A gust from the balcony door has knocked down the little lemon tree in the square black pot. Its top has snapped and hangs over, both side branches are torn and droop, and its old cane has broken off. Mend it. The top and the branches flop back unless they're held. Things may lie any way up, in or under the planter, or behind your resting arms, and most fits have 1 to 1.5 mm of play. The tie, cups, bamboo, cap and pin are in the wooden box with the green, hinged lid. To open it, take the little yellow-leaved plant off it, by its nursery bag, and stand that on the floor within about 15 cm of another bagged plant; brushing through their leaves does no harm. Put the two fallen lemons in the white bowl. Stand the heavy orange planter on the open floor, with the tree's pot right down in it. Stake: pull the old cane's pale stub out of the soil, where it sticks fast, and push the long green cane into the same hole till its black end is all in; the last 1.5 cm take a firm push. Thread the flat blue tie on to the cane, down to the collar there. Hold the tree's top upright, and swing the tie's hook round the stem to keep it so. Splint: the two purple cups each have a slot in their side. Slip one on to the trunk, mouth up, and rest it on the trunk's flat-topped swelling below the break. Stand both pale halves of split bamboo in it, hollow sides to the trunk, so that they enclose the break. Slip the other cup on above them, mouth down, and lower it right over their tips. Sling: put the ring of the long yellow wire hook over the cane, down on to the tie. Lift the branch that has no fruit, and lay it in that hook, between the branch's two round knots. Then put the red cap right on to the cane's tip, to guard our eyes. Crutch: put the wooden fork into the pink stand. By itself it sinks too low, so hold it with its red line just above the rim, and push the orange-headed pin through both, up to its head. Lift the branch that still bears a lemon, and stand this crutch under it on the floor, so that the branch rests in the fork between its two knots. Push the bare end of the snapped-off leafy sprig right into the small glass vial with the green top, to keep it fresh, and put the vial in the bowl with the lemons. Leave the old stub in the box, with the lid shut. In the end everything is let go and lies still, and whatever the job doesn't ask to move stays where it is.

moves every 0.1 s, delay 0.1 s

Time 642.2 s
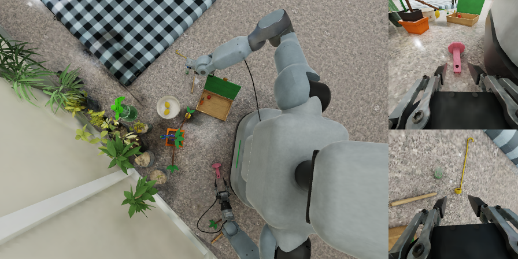C587 R506800367490592537530467590053e584675351 L541805182484549586598499518051e581684101

R504504508502502498500
R502503505
R502502501
Re496497502
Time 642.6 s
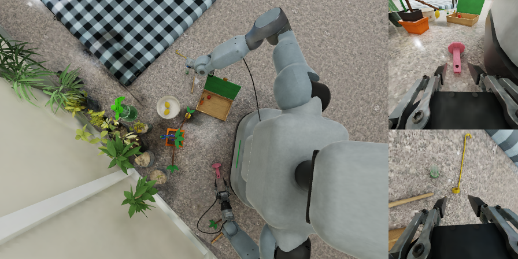C587 R507801369493592539531465589053e582674352 L540805182484549586598499518051e583685102

Re496497502
hold
hold
hold
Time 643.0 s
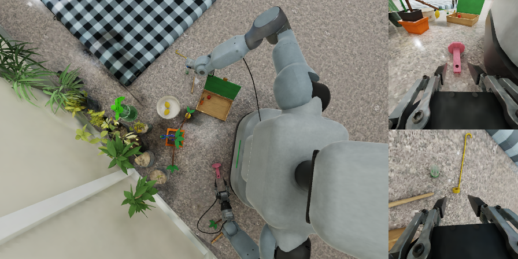C587 R507801369493592539531465589053e581673353 L540805182484549586598499518051e583685102

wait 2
R499510504500500500482 L499506509
R498518507500501500482 L497511517
R500520507501501499487 L496510519
R499516507 L496509513500499501500
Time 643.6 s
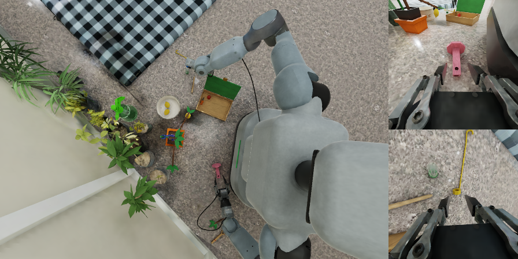C587 R507806371493592539531465588038e579675351 L540807187484549586598499518051e583688104

R499512505e488501499 L497508510
R499509505e488498501 L498506509
R499507505 L497504507
R500507503 L497504506
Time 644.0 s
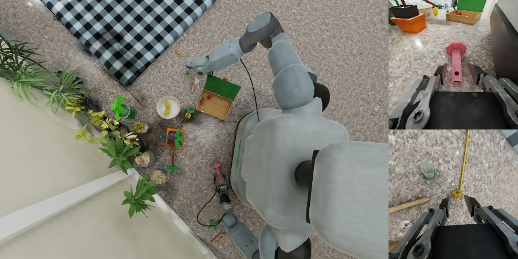C587 R506810373494592539531465588036e575677350 L539810191483549586598500519051e584691107

R499508501 L498504506
R499508502 L498504506
R499507502e491499500 L498504506
R499504501500500500464e492497501 L498503503500500500460
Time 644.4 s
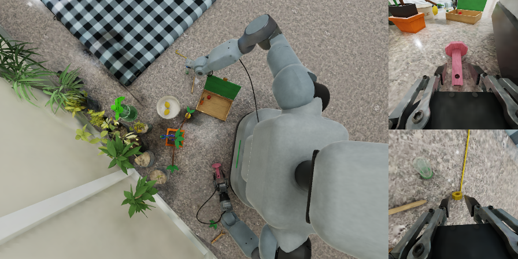C587 R506813374494592539532465588036e574678350 L539811193483549586598500519051e584692109

R499501501500500500464 L499501501500500500460
R500500500500500500476 L499500500500500500461
R500500499500500500477 L499500500500500500480
R500500499500500500477 L499500500500500500480
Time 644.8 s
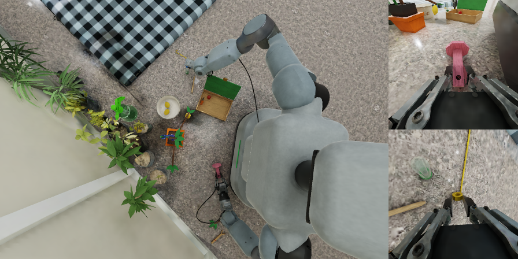C587 R506814374494592539532465588024e573677350 L539812194483549586598500519021e584692109

L499500500500500500480
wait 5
R500480500 L500482500
R500460500 L500464500
R493456496502497502490 L498466501500498498490
R488463487502494503490 L498476504500497496490
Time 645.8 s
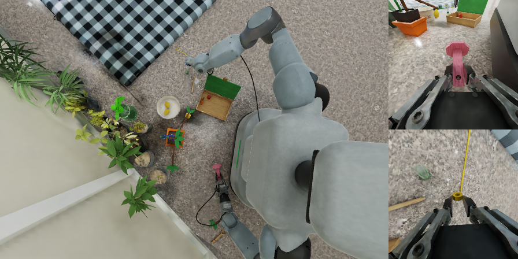C587 R507804375494591541532463587024e575671353 L538804193483550585598499520021e584687104

R489471483501493502490 L499483504500497496490
R487472484503492503490 L497488503499495494490
R484471482504490504490 L496492503498494492490
R483472478504488504490e500485506 L495493504499494491490
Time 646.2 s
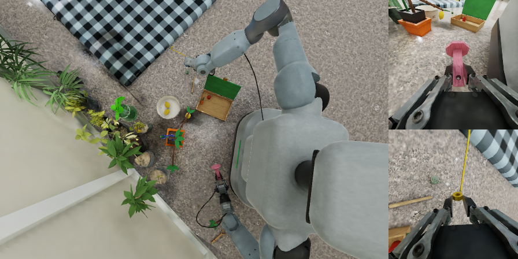C587 R502791370486589543524460589024e578665356 L537799194482553583596491527021e584681100

R490482486503492502490e497488504 L496495502500496495490
R490483485503493502490 L497497502499496495490
R487476483505491503490 L496499501497493492490
R484472478505489504490 L494497503498493491490e495494495
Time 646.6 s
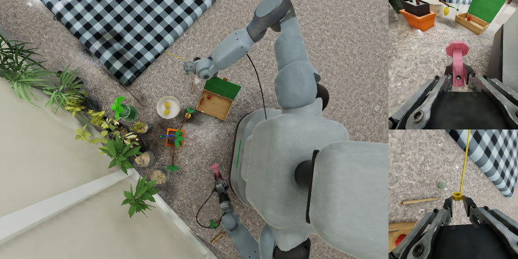C587 R497782364477586546515456589024e579660358 L535798194481557580592481535021e584679099

R490482484503492503490 L496497502499496495490e494496496
R491482485503492502490 L496499502499496495490
R488476484505490503490 L495500503498494492490
R484472479505489504490 L494499503498493491490
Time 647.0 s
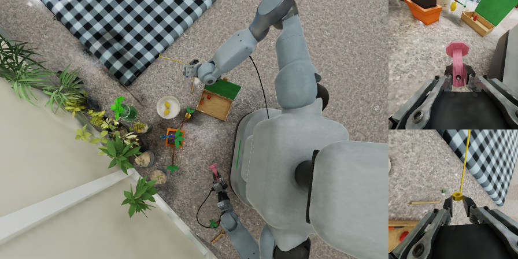C587 R492773357467581548506451587024e580658359 L534798195481561577586472543021e583678098

R491483485502493502490 L494497502499495495490
R491482485503492503490 L494498501498495494490
R488476484506490504490e497491502 L494500501497493491490
R487475479506489504490e496492502 L492498503498493491490
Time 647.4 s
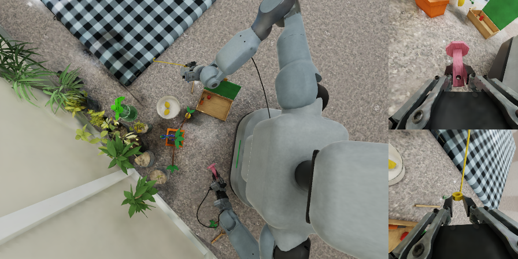C587 R487764351457576548498446584024e580656359 L532798195482566573578464551021e583678097

R486474478507488505490 L492498503498492490490
R487475477507487506490 L490498503497491489490
R491482480505490504490 L491497505498493492490
R492482481507490505490 L489497505499492492490
